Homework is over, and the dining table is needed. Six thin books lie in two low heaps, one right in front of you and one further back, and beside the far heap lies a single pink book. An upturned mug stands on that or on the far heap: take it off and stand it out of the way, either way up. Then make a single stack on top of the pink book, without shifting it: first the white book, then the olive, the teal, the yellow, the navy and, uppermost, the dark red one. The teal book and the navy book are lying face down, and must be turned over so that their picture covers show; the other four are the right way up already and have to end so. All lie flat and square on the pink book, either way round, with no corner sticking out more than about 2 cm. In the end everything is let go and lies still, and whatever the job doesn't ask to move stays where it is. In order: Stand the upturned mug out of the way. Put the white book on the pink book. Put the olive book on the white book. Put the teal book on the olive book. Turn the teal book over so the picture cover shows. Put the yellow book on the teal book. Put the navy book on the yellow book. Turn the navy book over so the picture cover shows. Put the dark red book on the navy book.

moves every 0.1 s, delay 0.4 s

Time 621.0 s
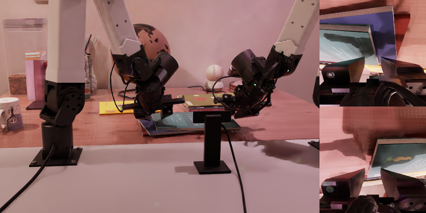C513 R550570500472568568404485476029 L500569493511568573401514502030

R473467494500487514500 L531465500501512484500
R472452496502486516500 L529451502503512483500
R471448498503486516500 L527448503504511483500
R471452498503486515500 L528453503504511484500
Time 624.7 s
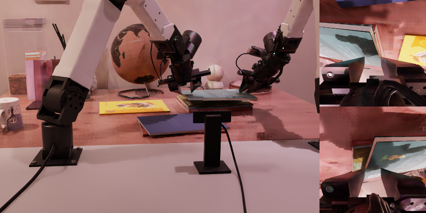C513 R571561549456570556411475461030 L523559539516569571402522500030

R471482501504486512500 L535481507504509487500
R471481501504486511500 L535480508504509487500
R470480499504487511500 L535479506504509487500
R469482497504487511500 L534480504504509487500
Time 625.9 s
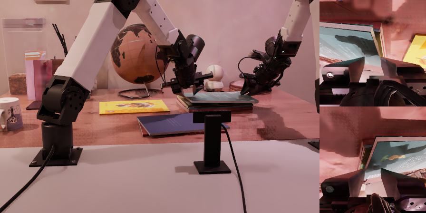C513 R573564553455570555412474460030 L525562543515569570402522499030

R468479495504487511500 L533476502504509487500
R468479495504487511500 L533476502504509487500
R468481495504487511500 L533479502505509487500
R468484495505487511500 L533482502505509487500
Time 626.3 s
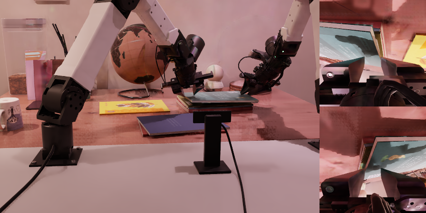C513 R573564554455570555412475460030 L525562543515569571402522499030

R468488496506487511500 L534487502505509487500
R468492497506487511500 L534491502505509488500
R470489498506488510500 L531490502505508489500
R473485498506489509500 L528486501504507489500
R485485501505493506500 L514488502503504493500
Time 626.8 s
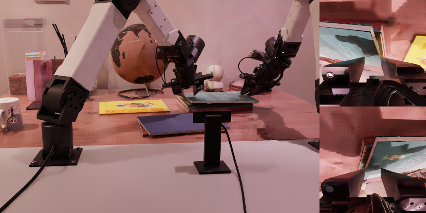C513 R574565554455570556412475460031 L526564544515569571402522499030

R497487506505497503500 L500494502502501497500
R497487506505497503500 L501493502502501497500
R506487507504499501500 L493492501501500499500
R514487508503500499500 L483489501501498501500
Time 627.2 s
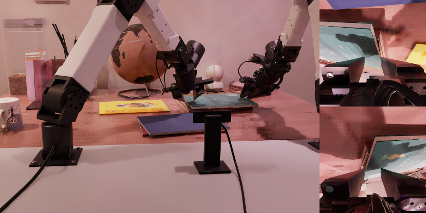C513 R573567555454568557412476459031 L526567544515569571402522499030

R516477507502501497500 L482476500502498502500
R511467504502501496500 L485464502502498502500
R502466499505498492500 L481463504503498501500
R497472496508495488500 L475471505
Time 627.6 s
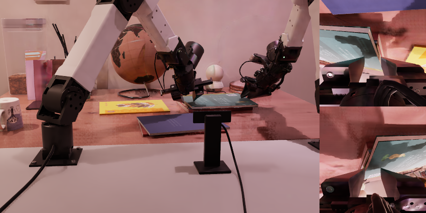C513 R576567555454568557412475458030 L524567542515570570402521499030

R493483492510491485510 L466481506
R491488490511489484510 L463487506502501500500
R491488491512488483511 L464487507503502499500
R490485493514488483506 L465486508503502498500
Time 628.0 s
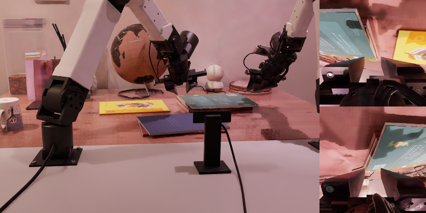C513 R578559554459571557411484457030 L516558541511570571402518497030

R490485494514488483509 L466485509504502497500
R490485493514488484507 L466485508504502498500
R491485493513488484510 L466485508504502498500
R490485494513488484507 L466485508504502498500
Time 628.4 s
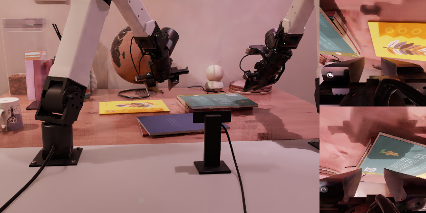C513 R575559547466574558417506444044 L500558542509572569401516496030

R490485494513488484509 L465486508504503498500
R490485493514488484506 L465486508504503498500
R490485493514489484509 L465485508504503499500
R489485494514489484507 L465485508504502499500
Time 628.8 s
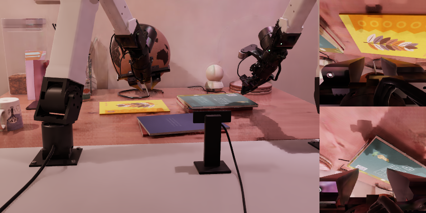C513 R572559542473574561431529434057 L486557542509572569401517496030

R489485494513488484510 L465486507504502499500
R489484494513488485507 L465487506504503499500
R489485493513488485509 L465487506504503499500
R489485493513488485506 L464486507504503499500
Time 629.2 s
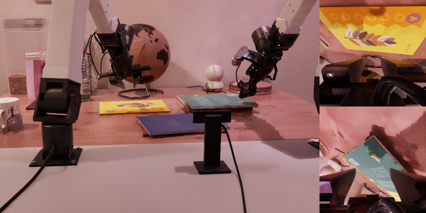C513 R569559536479573565450549429068 L471556544510572569401517497030

R488485494513489485509 L465487506504503500500
R487486494513489486506 L467486506504503500500
R484495500512489487505 L478485507504503500500
R481501505511490489500 L487487507504502499500
